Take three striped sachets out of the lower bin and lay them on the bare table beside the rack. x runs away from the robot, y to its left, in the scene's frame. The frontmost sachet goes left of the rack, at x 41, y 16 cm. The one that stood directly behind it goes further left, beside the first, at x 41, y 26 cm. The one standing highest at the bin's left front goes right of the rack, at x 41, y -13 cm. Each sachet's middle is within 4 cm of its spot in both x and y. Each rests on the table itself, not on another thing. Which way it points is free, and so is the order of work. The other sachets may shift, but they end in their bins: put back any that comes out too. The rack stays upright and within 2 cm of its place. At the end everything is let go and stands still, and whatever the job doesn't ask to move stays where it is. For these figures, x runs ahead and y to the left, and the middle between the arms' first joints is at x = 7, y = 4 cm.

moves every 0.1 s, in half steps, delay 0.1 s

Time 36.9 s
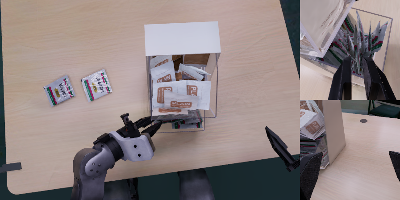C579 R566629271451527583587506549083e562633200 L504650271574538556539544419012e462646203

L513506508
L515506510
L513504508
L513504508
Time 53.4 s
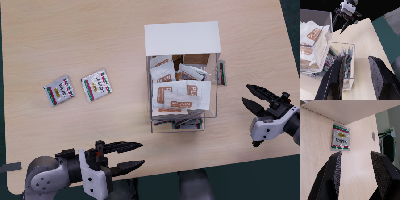C579 R555652288437543565506420559035e575627217 L495632252593528524511542410030e439635200

R504500498
hold
hold
hold
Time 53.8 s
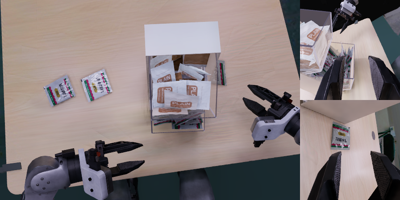C579 R555652288437543565507420559035e575627217 L495632252593528524511542410030e439635200

hold
hold
hold
hold
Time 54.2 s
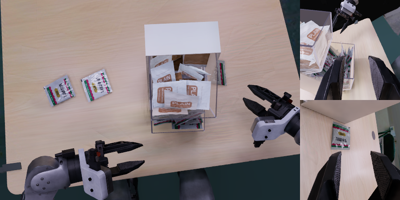C579 R555652288438543565507420559035e575627217 L495632252593528524511542410030e439635200

hold
hold
hold
hold
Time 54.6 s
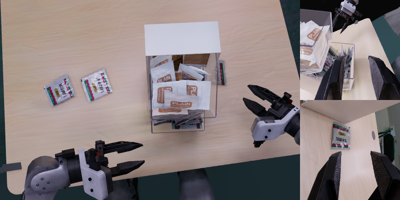C579 R555652288438543565507420559035e575627217 L495632252593528524511542410030e439635200

hold
hold
hold
hold
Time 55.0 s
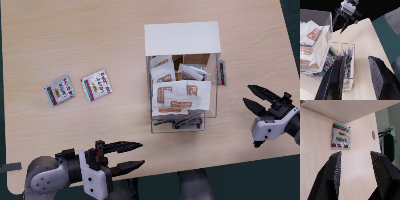C579 R555652288438543565507420559035e575627217 L495632252593528524511542410030e439635200

done
